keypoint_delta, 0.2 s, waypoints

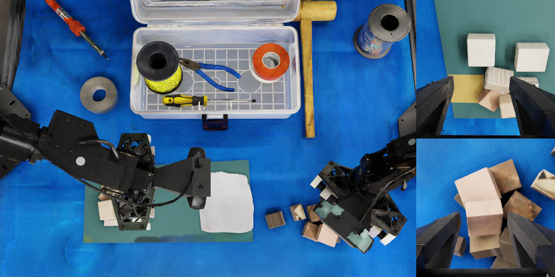R 230 736 -2, -20 88 -42, -73 15 67, 39. L -123 704 60, -4 100 0, 2 0 -100, 43. Camera 785, -1 98 20, 100 1 0

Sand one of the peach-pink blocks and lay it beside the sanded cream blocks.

R500501500473505526529493474 L500500500500500496500500505
